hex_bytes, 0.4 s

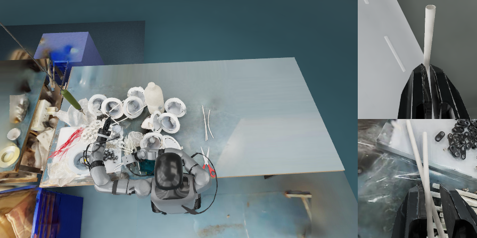R -316 1130 298, -74 67 -7, -34 -29 90, 17. L -375 898 465, 25 -24 94, -45 83 33, 4. Camera 1151, 0 89 46, 100 0 0

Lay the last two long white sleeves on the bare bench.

83E7F983B80380780FFFF800800800800800800FFF
